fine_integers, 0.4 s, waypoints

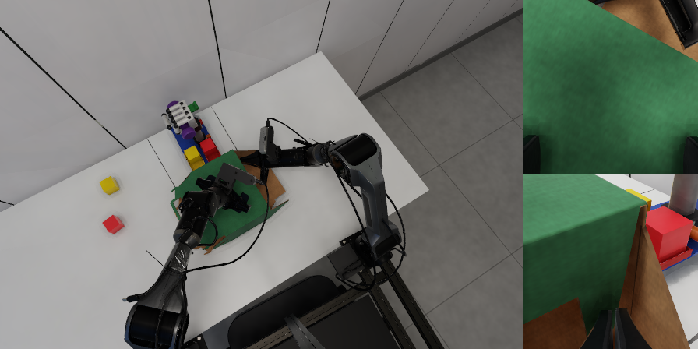R 426 -118 68, 53 79 -32, 83 -56 1, 0. L 338 -31 138, 22 -38 -90, -87 -49 0, 77. Camera 79 19 1038, 27 -16 -95, -51 -86 0
42648,-11800,6762,-19258,-10398,-13915,0,33773,-3091,13795,24686,-14377,5708,7736

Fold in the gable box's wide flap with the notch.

42463,-14329,6519,-19308,-10564,-13658,0,32926,-2128,11082,25005,-14557,4584,7790
